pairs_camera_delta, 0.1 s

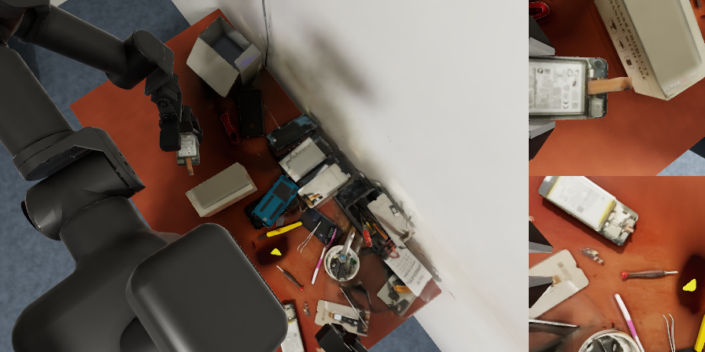R 184 426 862, -20 -4 98, 70 -71 11, 23. L -228 -101 934, 3 50 86, -99 10 -2, 64. Camera 1048, 0 -16 -99

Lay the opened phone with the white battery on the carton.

R: position x=+0 y=+0 z=+0 grip=+1 | L: position x=+13 y=+29 z=-19 rotation rx=+0.1 ry=-0.9 rz=-5.4 grip=-12
